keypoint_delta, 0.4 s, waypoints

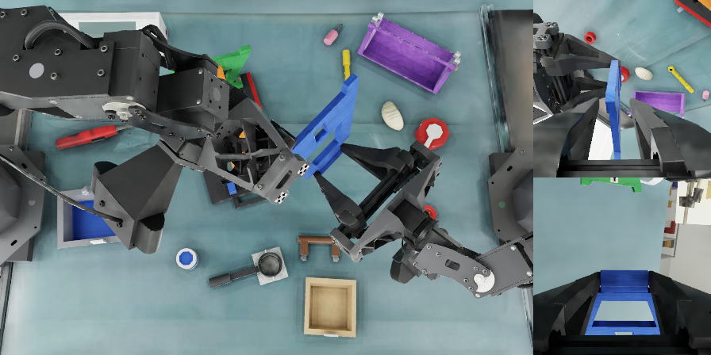R 85 555 164, -67 30 68, -69 7 -72, 40. L 4 458 147, 43 90 3, -66 30 69, 26. Camera 783, 0 97 26, 100 0 0

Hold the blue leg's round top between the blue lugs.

R500500502472500471526495528 L503505500503499496497502503
